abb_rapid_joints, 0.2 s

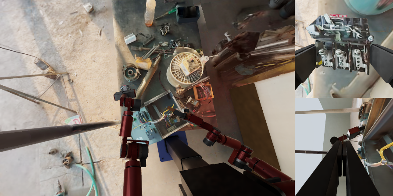R joints 119 -108 34 69 -10 -11 -65, 441 86 222, 57 82 0, 0 0 -100, 1. L joints -143 -94 114 -32 -10 61 -18, 668 401 48, 39 0 -92, -1 -100 0, 78. Camera 467 270 1009, 12 -2 -99, -18 -98 0
T_ROB_R: MoveAbsJ [119.1,-108.0,33.6,69.0,-10.3,-10.6,-65.1], vmax, fine, tool0;
T_ROB_R: g_MoveTo 1.4;
T_ROB_L: MoveAbsJ [-142.9,-94.3,114.3,-32.3,-9.7,61.4,-18.1], vmax, fine, tool0;
T_ROB_L: g_MoveTo 77.9;

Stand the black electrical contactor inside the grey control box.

T_ROB_R: g_MoveTo 0.0;
T_ROB_L: MoveAbsJ [-142.7,-94.2,114.2,-33.5,-9.6,62.5,-18.2], vmax, fine, tool0;
T_ROB_L: g_MoveTo 37.2;
